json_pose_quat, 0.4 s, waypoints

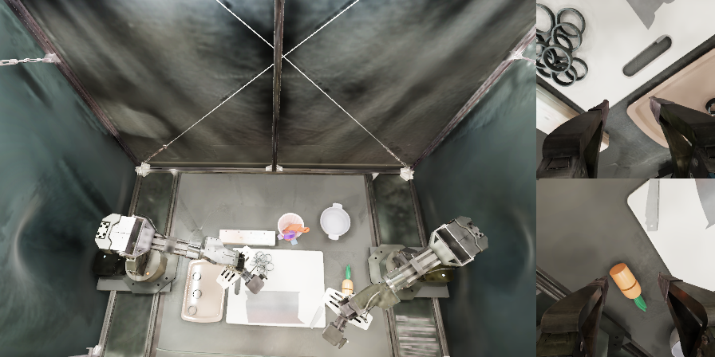R -145 -227 136, -1 -1 -100, 56 83 -1, 52. L -20 128 86, 1 2 -100, -79 62 0, 41. Camera -219 15 1234, 45 1 -89, 2 -100 0
{"right": {"position": [-0.145, -0.227, 0.136], "rotation": [0.002, -0.294, -0.956, 0.004], "gripper": 0.052}, "left": {"position": [-0.020, 0.128, 0.086], "rotation": [0.007, -0.438, 0.899, 0.006], "gripper": 0.041}}

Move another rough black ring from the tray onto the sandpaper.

{"right": {"position": [-0.145, -0.227, 0.135], "rotation": [0.001, -0.294, -0.956, 0.005]}, "left": {"position": [-0.096, 0.273, 0.059], "rotation": [0.007, -0.461, 0.888, 0.001], "gripper": 0.054}}
